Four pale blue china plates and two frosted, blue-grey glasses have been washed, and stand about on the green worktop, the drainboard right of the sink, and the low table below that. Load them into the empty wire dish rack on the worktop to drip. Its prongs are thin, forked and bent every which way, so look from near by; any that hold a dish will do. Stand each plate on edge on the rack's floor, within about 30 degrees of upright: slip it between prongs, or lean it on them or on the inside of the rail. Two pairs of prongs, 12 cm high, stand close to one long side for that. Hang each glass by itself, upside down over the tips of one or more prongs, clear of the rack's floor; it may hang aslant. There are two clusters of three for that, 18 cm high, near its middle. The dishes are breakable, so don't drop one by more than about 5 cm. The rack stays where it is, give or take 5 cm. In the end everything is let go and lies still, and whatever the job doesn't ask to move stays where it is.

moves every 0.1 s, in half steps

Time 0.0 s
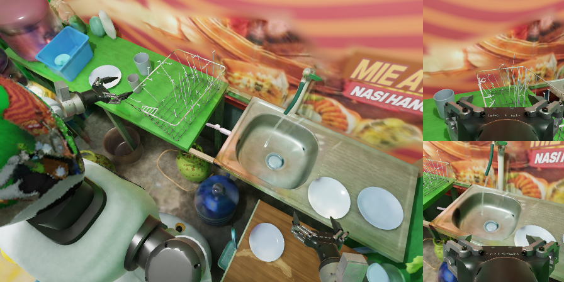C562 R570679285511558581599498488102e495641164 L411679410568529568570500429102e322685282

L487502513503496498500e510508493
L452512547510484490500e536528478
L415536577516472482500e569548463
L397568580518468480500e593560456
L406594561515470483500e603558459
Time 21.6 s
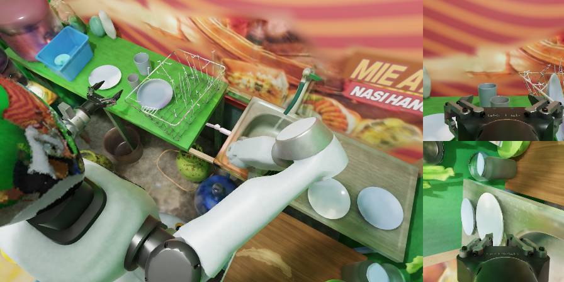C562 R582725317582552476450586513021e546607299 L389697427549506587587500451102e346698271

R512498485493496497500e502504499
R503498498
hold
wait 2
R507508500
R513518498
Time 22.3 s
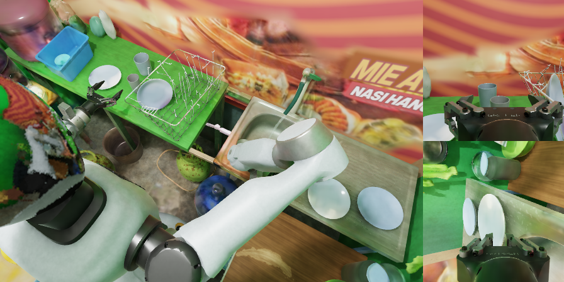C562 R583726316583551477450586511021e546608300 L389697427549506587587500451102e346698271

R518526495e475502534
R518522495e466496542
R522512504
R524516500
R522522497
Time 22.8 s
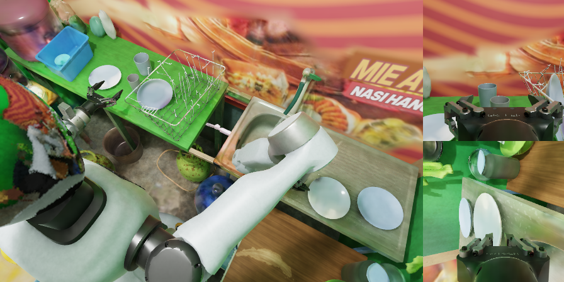C562 R588732315583551477450586511021e543609304 L389697427549506587587500451102e346698271

R514514495e485506517
R517510496e485500517
R524506500
R525506498
R522508493
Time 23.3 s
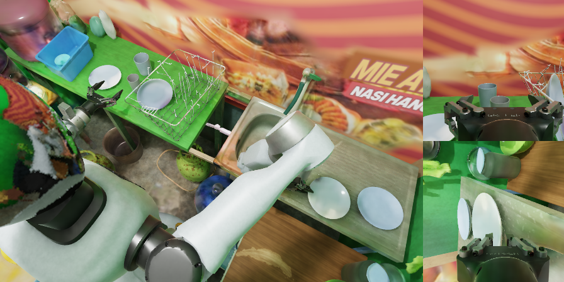C562 R592734313583551477450586511021e542610306 L389697427549506587587500451102e346698271

R523508494
R523506494
R512504497499502498478
R504502499500502500478
R501500502500500500487
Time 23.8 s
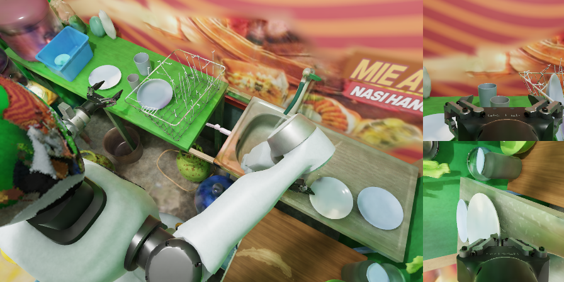C562 R595736312583551476450586511005e543611305 L389697427549506587587500451102e346698271

R502498503500500500495
R502496503500500500495
R502496503502500499495
R502484503
R501470502
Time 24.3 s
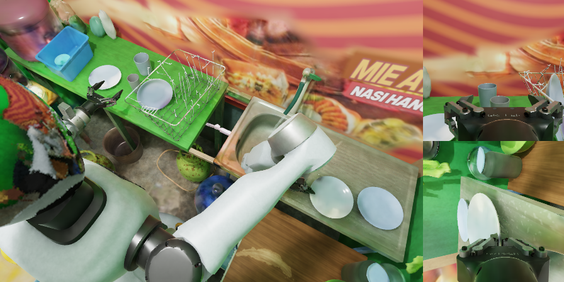C562 R596734313583551476451586512005e543609304 L389697427549506587587500451102e346698271

R500446500
R501430497
R501452497
R501482497e491482501
R498500494e493498507
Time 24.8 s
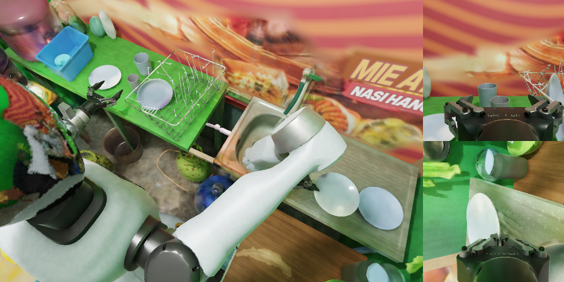C562 R596724312583551476451586512005e542600301 L389697427549506587587500451102e346698271

hold
hold
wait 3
R496498505501500502495e501494497
R485490517507502510495e504474481
R468480534516504523495e510446457
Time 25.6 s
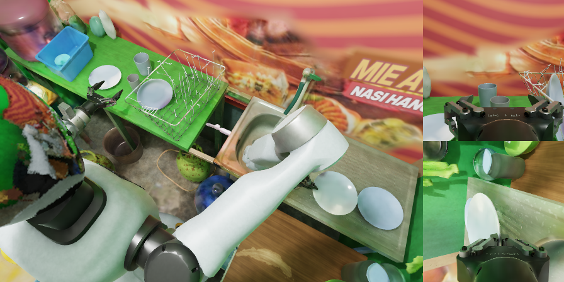C562 R593723315580556477446583514005e542597299 L389697427549506587587500451102e346698271

R451462555525504534495e513424431
R429442577533500541495e512410407
R407418597539496543495e508406388
R383394609544490547495e503412370
R361368616547482548495e499422356
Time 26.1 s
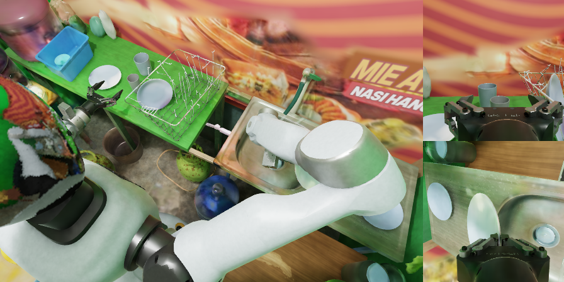C562 R570704337552585502419549532005e544576274 L389697427549506587587500451102e346698271

R346344612548474545495e493436350
R338330596547468541495e488454351
R339328569544466536495e487472359
R349338545538466527495e488488375
R369360524532468519495e489500399
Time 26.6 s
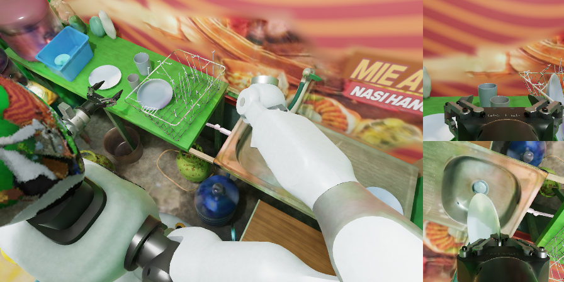C562 R531665354517589543402510517005e541567241 L389697427549506587587500451102e346698271

R397394509523474513495e493504425
R438436501514484507495e495506457
R474474501507494503495e499504484
R493494500
hold
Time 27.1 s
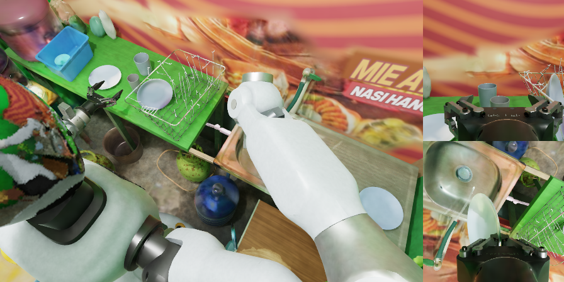C562 R520654355509585552401505509005e540568232 L389697427549506587587500451102e346698271

R497498502
R497498502
R497498502
hold
R496498508498498501495e500498507
R482498524499492503495e500494524
R465498548502484506495e498488547
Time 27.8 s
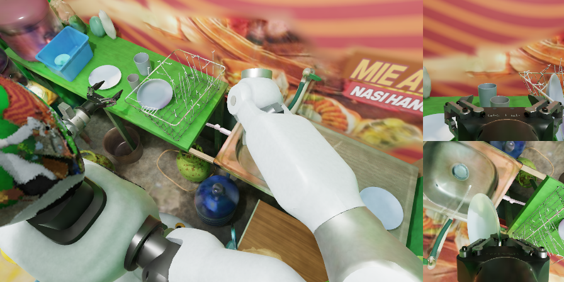C562 R517654358505585552400503504005e540567236 L389697427549506587587500451102e346698271

R445500569500478510495e498486569
R424504583499472513495e498488593
R402508591498464516495e499496609
R381516588496460519495e497506620
R364520581494458523495e494516630
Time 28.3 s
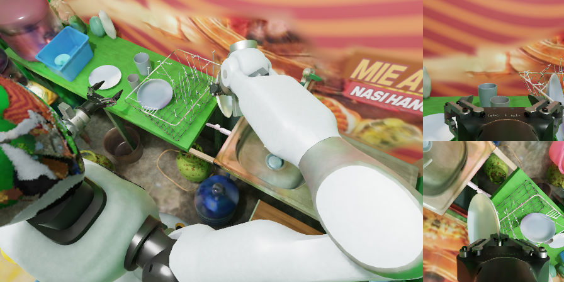C562 R492655377476585548404488474005e540567260 L389697427549506587587500451102e346698271

R350524568491456526495e492528631
R348522555490458528495e490538628
R351520541490460528495e488546617
R364516525491466526495e486548601
R384510514491472523495e486546582
